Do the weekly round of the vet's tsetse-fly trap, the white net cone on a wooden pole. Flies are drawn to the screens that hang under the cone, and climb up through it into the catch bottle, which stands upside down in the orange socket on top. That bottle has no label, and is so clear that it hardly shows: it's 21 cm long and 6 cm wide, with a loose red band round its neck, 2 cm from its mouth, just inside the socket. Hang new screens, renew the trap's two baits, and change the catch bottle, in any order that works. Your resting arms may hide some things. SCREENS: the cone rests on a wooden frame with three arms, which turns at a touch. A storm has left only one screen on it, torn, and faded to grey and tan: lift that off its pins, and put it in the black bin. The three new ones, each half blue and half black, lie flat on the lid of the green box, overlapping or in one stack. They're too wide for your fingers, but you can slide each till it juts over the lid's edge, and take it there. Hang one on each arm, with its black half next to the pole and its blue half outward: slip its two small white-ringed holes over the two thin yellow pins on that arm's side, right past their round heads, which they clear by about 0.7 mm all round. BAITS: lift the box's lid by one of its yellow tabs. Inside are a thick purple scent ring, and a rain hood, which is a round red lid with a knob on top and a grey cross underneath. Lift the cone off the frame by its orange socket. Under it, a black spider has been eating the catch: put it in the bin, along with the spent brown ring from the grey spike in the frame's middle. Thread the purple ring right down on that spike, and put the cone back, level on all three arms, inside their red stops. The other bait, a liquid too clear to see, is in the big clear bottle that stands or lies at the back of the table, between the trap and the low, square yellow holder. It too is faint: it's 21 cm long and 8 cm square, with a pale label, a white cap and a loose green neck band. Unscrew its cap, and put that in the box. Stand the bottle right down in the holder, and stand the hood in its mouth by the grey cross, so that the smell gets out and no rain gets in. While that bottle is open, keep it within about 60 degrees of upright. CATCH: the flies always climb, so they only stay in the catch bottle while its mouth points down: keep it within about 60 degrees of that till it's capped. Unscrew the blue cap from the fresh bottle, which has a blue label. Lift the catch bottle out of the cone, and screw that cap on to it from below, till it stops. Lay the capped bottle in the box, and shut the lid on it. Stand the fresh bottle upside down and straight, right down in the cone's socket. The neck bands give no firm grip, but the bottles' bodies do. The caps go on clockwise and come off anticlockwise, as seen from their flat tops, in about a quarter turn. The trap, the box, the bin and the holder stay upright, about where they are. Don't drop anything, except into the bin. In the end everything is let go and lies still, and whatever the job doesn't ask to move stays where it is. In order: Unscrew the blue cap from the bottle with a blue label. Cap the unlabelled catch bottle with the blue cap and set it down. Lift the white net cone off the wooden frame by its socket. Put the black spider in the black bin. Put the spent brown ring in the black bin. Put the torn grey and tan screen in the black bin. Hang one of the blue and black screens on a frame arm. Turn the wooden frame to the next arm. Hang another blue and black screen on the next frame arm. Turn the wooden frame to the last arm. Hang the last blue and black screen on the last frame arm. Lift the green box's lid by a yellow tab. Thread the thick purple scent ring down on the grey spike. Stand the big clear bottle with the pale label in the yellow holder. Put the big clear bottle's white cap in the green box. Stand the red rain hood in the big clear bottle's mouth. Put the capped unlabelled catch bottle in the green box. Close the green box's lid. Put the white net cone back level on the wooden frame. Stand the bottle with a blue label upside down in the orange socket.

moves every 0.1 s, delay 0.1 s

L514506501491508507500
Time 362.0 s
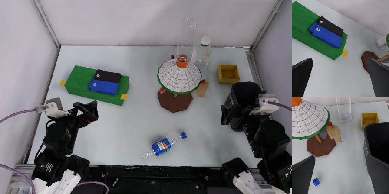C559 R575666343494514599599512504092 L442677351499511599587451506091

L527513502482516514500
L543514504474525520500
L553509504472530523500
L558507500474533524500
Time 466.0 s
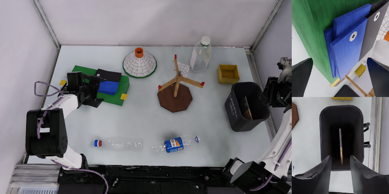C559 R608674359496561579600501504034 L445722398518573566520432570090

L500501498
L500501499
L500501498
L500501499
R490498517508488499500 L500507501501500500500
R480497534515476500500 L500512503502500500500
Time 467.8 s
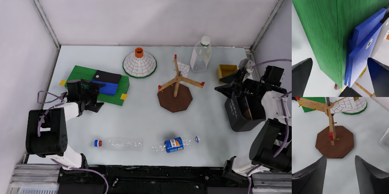C559 R572690380414513549550502587051 L444727395518568571519427565091

R488500492505493505500 L494520463491501501500
R490501492503494504500 L493520464492501501500
R491502493501495504500 L495520469492501501500
R491504492499496504500 L497520475492502501500
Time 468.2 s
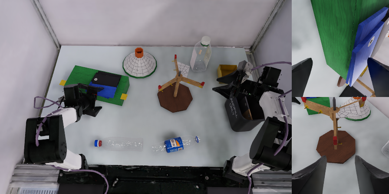C559 R570689380411509546546498589051 L442727389517568571519427565091

R492505492498497503500 L499519479491502501500
R494505494498498502500 L500519481491502501500
R497501497 L500514475489502501500
L501509470486502500500
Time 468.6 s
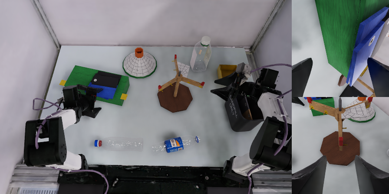C559 R568690378410506543543500590051 L441727388517568571519427565092

L505489477493506499500
L509468489502509498500
L503456498517511495488
L498445506531513492488
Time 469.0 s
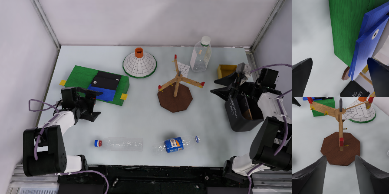C559 R568690378410506543543500590051 L442725382520572567521430569090

L491457504537514490477
L492474499538515489485
L496483497535517490479
L499481499535517492489
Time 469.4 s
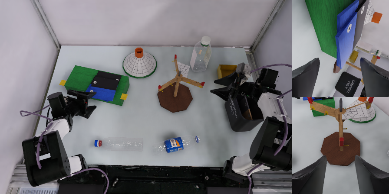C559 R568690378410506543543500590051 L436718381529551581514414549065

L500475501535516494484
L501473500534515495491
L501483498526512494487
L500492496520510494492
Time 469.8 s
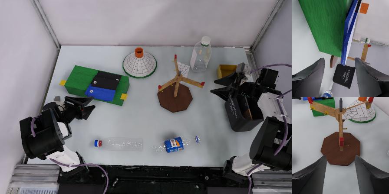C559 R568690378410506543543500590051 L434720380541530586507405530047

L502491496515507496495
L503486496513506499500
L504480497512505502500
L503482498510504502500
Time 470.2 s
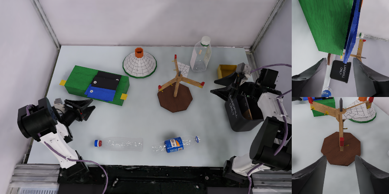C559 R568690377410506543543500590051 L433722379546520587502402522041

L503487497506504501500
L502489497505503501500
L502492497504503501500
L501493499503501501500
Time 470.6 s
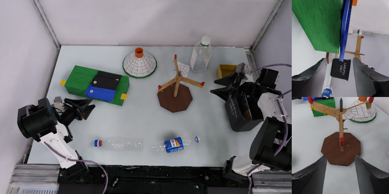C559 R568690377410506543543500590051 L434720379548517586504402517041

L501496499
hold
hold
hold
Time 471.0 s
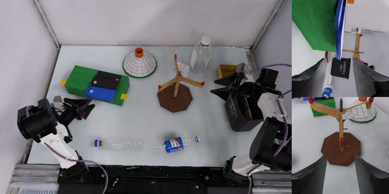C559 R568690377410506543543500590051 L434718378548515586504401515041

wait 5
R492499510 L504501511500499500500
R484497520502501499500 L508501521499497500500
R478499522 L509501527500497500500
R479497523504501499500 L508502529500497501500
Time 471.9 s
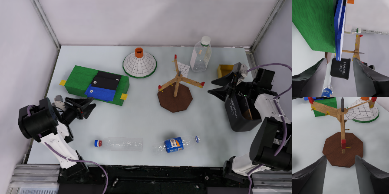C559 R564692378409507541541502591051 L436718380549515586504401515041

R483498518503502500500 L503502528501497501500
R485502514502501501500 L504502525
R491504510 L502502520
R497503510 L500502515
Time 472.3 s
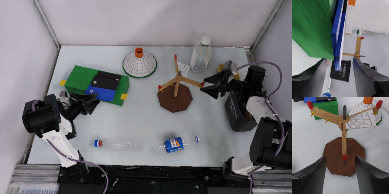C559 R557692381408507540540501592051 L440719385549516586504401516041

R502501510 L496500511
R503502509 L496499510
R502502507 L497499509
R502503507 L497499509
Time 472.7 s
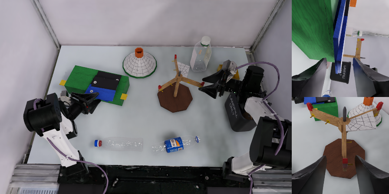C559 R556692382409506540540501592051 L440719386548516586504401516041

R502503506 L498499507
R501502504 L499500505
R501500502
hold
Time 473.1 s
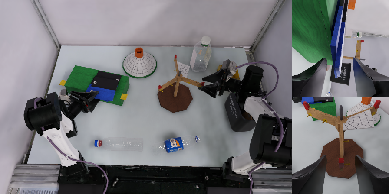C559 R556693383409506541541501591051 L440719388547515587505401515041

hold
hold
L500493499500501500483
L500485499500501500483
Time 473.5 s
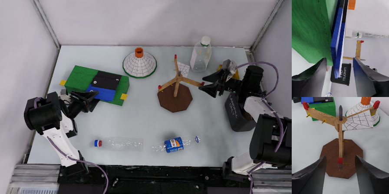C559 R556693383409506541541501591051 L440719389547515587505401515039

L500486499500500500488
L499488500
L500496499
hold
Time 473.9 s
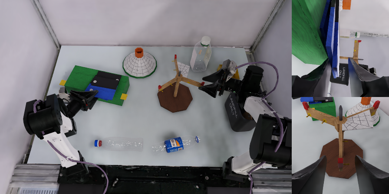C559 R556693383409506541541501591051 L439715389547514587505401513025

L500499499498500499476
L500499499499501499476
L500498499499501500485
L500498499500500500492
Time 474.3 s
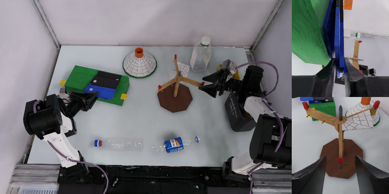C559 R556693383409506541541501591051 L439716389547515587505401515010

L500498499500500500492
L500499500500500500491
hold
hold
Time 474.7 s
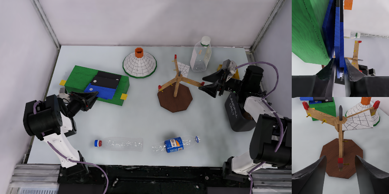C559 R556693383409506541541501591051 L439716389547516587504401516010

hold
hold
R500499500500500500460 L501489498497500499491
R500499500500500500460 L501478496493500497492
